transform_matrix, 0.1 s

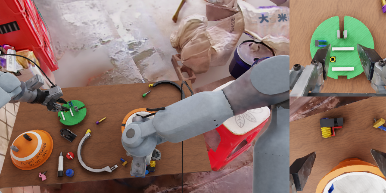R 288 19 563, 7 -5 -100, 21 98 -3, 84. L 554 371 550, 17 -39 -91, -92 -40 0, 39. Camera 103 31 1381, 50 -4 -87, -8 -100 0
right matrix: -0.975 0.214 0.067 0.288 0.211 0.976 -0.046 0.019 -0.075 -0.030 -0.997 0.563; gripper: 0.084
left matrix: 0.357 -0.919 0.169 0.554 -0.832 -0.395 -0.388 0.371 0.424 -0.002 -0.906 0.550; gripper: 0.039

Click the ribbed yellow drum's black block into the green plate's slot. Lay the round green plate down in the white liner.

right matrix: -0.978 0.201 0.063 0.270 0.198 0.979 -0.052 0.012 -0.072 -0.039 -0.997 0.544; gripper: 0.085
left matrix: 0.357 -0.919 0.168 0.554 -0.833 -0.395 -0.389 0.371 0.423 -0.001 -0.906 0.550; gripper: 0.040
